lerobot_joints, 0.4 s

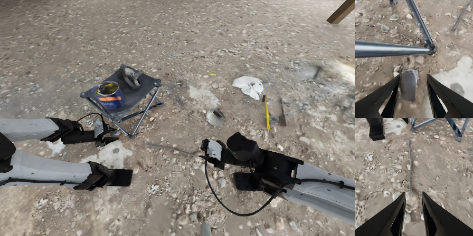R joints 57 55 18 -7 -14 -13, 112 -89 82, 17 72 -67, 97 -24 -1, 34. L joints 44 100 40 -47 43 114, 209 380 19, 31 -65 -69, -90 -44 2, 53. Camera 51 13 568, 43 3 -90, 2 -100 -2
{"right_j1.pos": 57.5, "right_j2.pos": 54.8, "right_j3.pos": 18.3, "right_j4.pos": -7.3, "right_j5.pos": -13.8, "right_j6.pos": -12.5, "right_grip.pos": 34, "left_j1.pos": 43.6, "left_j2.pos": 100.1, "left_j3.pos": 39.7, "left_j4.pos": -47.3, "left_j5.pos": 43.0, "left_j6.pos": 113.5, "left_grip.pos": 54}

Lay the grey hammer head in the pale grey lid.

{"right_j1.pos": 57.5, "right_j2.pos": 54.8, "right_j3.pos": 18.3, "right_j4.pos": -7.3, "right_j5.pos": -13.8, "right_j6.pos": -12.5, "right_grip.pos": 34, "left_j1.pos": 43.8, "left_j2.pos": 99.8, "left_j3.pos": 40.6, "left_j4.pos": -46.7, "left_j5.pos": 42.1, "left_j6.pos": 112.5, "left_grip.pos": 0}
